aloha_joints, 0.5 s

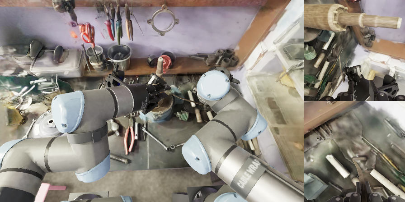R joints -54 -67 -136 -59 61 73, 419 -271 202, 39 -32 -86, -63 -78 1, 9. L joints -88 -59 -140 -29 43 -62, 361 -67 352, 48 -72 -50, 42 -31 85, 28. Camera 76 -1 771, 51 -4 -86, -4 -100 2
[-1.534, -1.030, -2.441, -0.503, 0.744, -1.078, 0.32, -0.936, -1.169, -2.379, -1.028, 1.057, 1.272, 0.11]

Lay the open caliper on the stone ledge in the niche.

[-1.535, -1.031, -2.442, -0.503, 0.745, -1.078, 0.32, -1.099, -1.326, -2.259, -1.360, 0.960, 1.754, 0.00]
